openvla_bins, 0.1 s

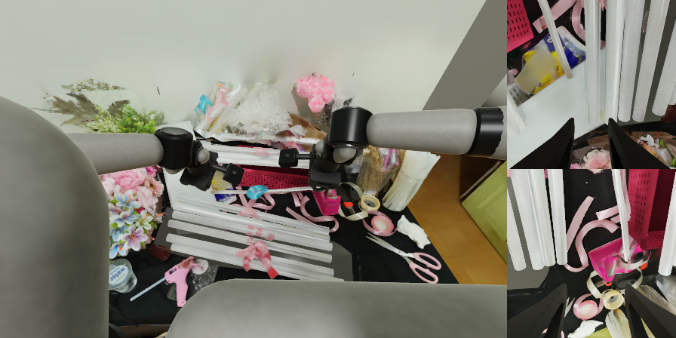R 172 31 608, 3 50 87, 17 -86 49, 49. L -137 42 635, -4 53 85, -23 82 -52, 29. Base. Camera 671, -1 -70 -71

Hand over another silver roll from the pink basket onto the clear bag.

done
